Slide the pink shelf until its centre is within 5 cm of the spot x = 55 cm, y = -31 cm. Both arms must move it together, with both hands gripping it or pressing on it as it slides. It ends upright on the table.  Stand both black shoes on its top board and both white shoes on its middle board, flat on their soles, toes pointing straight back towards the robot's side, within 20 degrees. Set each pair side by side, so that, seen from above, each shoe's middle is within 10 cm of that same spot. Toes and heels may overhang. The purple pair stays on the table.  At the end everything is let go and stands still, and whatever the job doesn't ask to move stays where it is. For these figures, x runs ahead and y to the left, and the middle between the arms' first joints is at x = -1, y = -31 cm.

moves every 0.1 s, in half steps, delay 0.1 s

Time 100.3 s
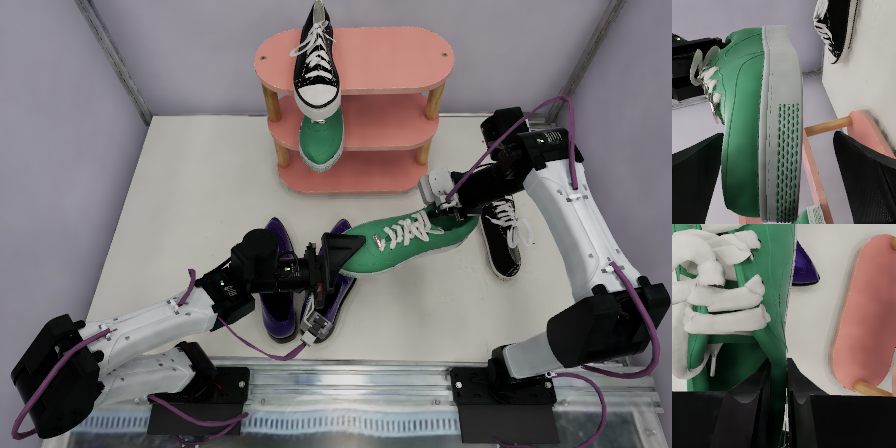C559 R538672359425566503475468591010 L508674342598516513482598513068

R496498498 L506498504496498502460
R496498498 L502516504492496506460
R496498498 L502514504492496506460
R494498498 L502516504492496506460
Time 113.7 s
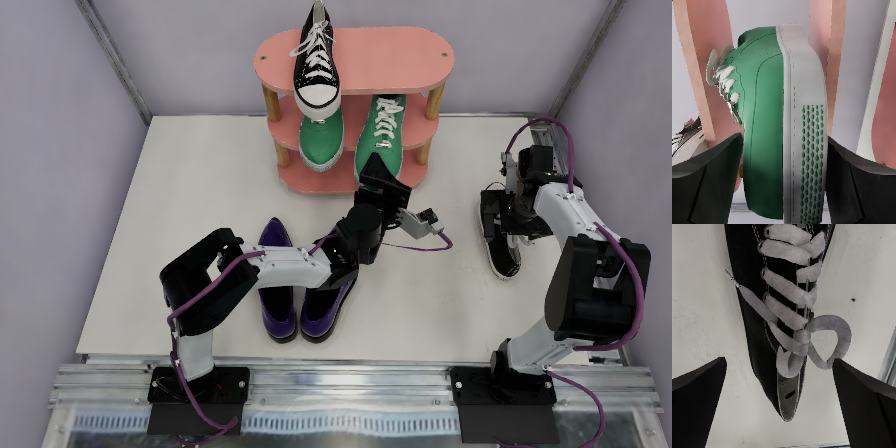C559 R591719374510594533600491497087 L517673393535501594498600500059

R508554536510498500500 L506514574498478504490
R508558530508500500500 L506518574496478502490
R508558524506500502500 L504520572496480502490
R508546518504500502500 L502524558494482502490
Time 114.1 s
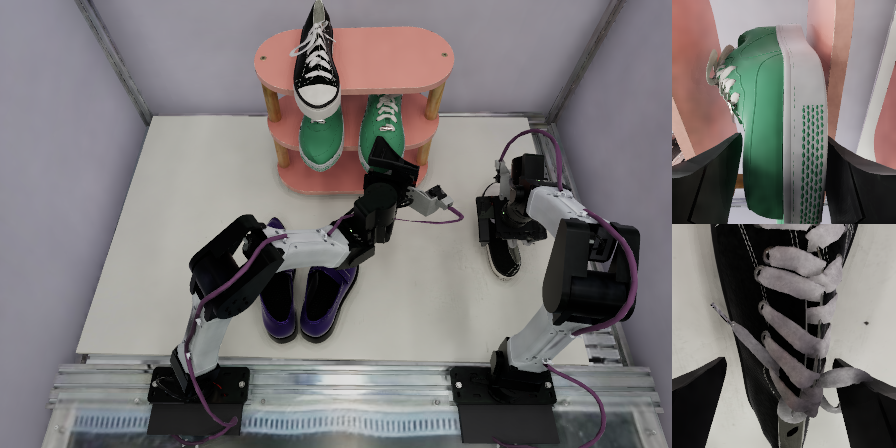C559 R591729376509594532600491498087 L521675405526501596498600499059

R506534514502500502500 L496530544494486502490
R506516512504500502460 L490540520490490506490
R504506512506500502460 L488546508488492508490
R504504510506500502460 L488552502488492512490
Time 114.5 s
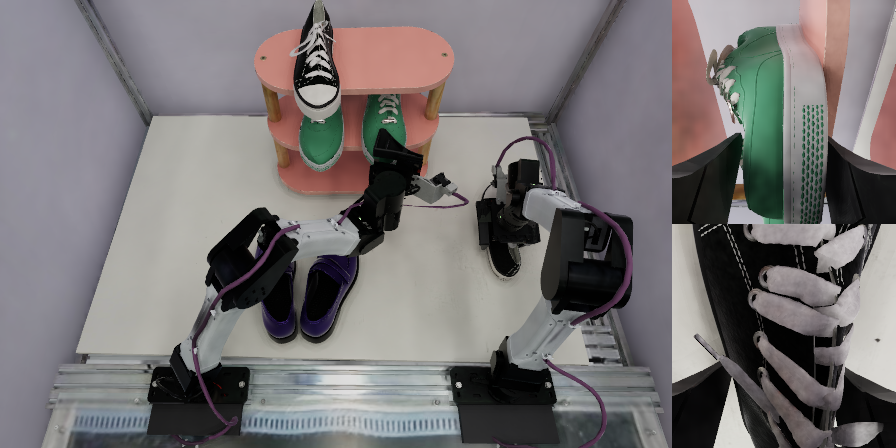C559 R592733377510595531600491498073 L522678411524502597499600498059

R504504510506500502460 L486564502484492516490
R504500504504500502460 L486570500484492518530
R502498498500500502460 L486576500482494520530
R502474496 L482574488484492520528
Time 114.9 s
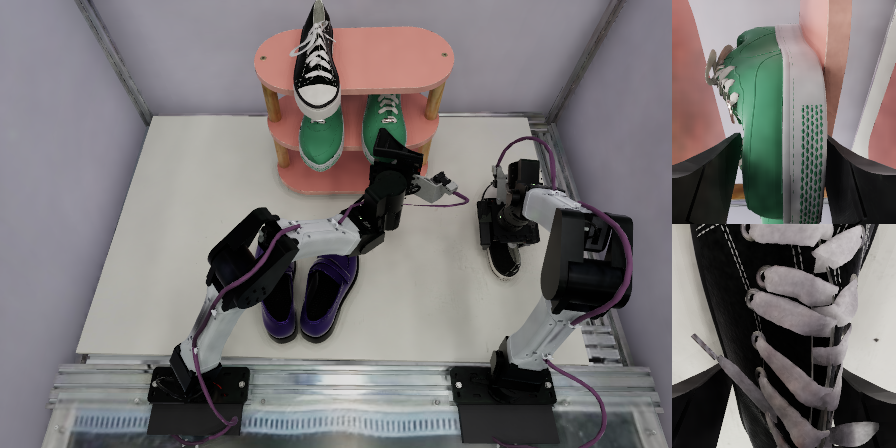C559 R592733377510595531600491498073 L522678411523503597499600498086

R502450496 L480568476486490518500
R496422502504492502490 L478564450486490518500
R492394512512486502490 L480562422486490518500
R494388530520486502490 L482554418488492516500
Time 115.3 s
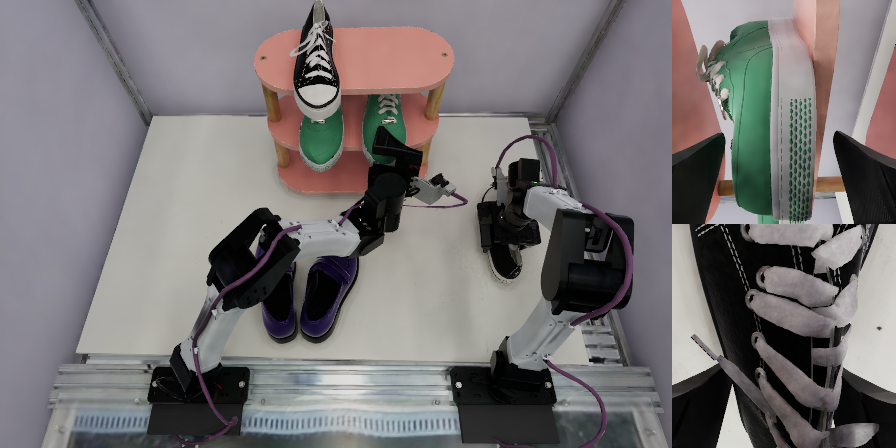C559 R591730373508597525600491500073 L520683409520505598496600495089

R486388540528478502490 L490532402490502514500
R476400536528470502490 L492526396490510516500
R470418526524468502490 L486526402490512516500
R456422516524458504490 L480518400488522518500
